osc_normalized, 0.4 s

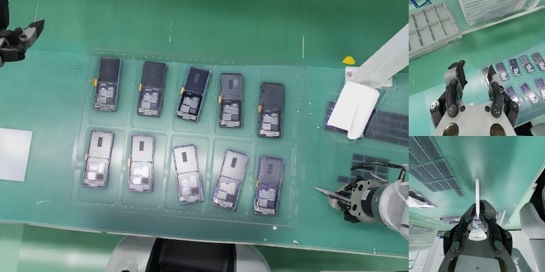R 280 -271 36, 5 23 -97, -99 16 -1, 7. L 455 342 283, 80 -21 -57, -26 -96 -2, 48. Camera 234 11 847, 15 3 -99, 17 -98 0

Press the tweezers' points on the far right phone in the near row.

[0.064, 0.105, 0.069, 0.265, -0.199, 0.332, 1.00, -0.038, -0.118, -0.049, 0.003, 0.079, -0.027, 1.00]
